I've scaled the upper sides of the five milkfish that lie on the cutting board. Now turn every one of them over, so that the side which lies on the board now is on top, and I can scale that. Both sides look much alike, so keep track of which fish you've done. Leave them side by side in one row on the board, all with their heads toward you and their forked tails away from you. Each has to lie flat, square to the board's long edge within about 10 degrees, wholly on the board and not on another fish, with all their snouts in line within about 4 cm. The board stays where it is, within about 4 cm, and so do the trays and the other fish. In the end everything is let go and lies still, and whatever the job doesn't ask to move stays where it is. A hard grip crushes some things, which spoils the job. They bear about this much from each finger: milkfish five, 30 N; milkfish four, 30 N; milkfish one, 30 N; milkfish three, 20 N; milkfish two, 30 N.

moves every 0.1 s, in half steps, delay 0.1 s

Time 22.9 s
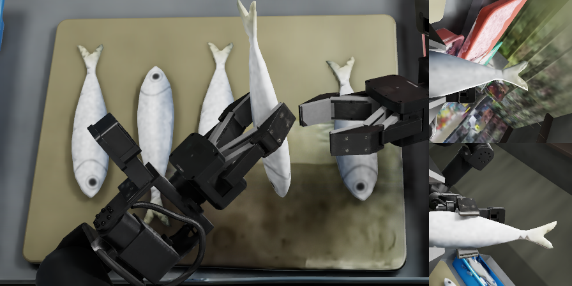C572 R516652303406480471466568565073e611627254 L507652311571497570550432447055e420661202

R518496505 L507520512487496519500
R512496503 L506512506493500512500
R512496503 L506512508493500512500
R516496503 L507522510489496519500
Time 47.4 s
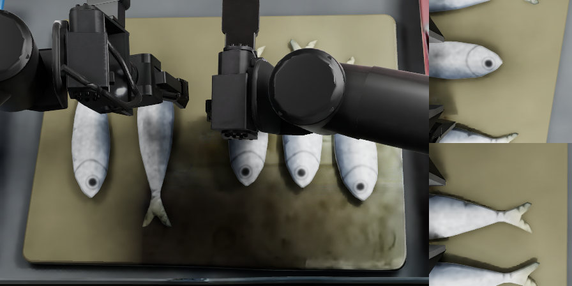C572 R496699326501597522600500497068e571622280 L464689327513599510599487505073e399618266

R500476502 L490512505501502510500
R500476502e505472512 L492510504498502508500
R500478502e505472512 L494510506500500508500
R502480504 L492508506500500508500
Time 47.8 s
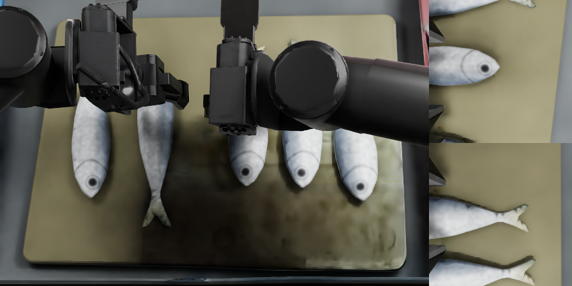C572 R496695326500597522600500497068e572619281 L463691328507599510600493504073e401618268

R502484502 L494508504500500508500
R502490502 L496506502
R500490502 L498504502
R502488502e500476508 L496504502498502502500
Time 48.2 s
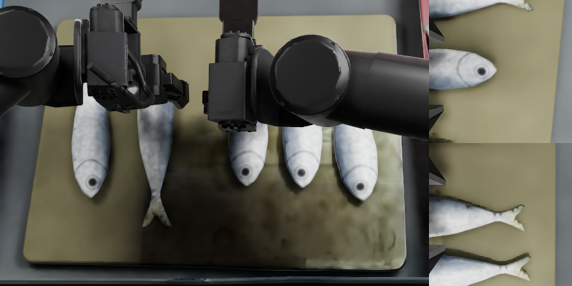C572 R496693326501597522600500497068e572617282 L462692328504599511600496504073e402619269

R500486502e501472510 L496504500
R502488504 L496502502500500502500
R502490502 L496502502
R502492502 L496502502500500504500e500488506
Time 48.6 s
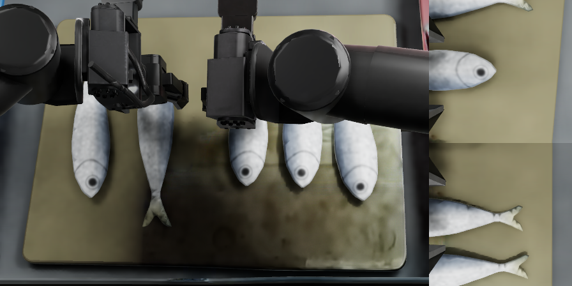C572 R496690326501597522600500497068e572614283 L462693328503599510600497504073e403618269

R502490502 L496502502e500486508
R502490500 L498500502
R502488502e500474508 L498502502
R502490502e498470508 L498504502500500502500
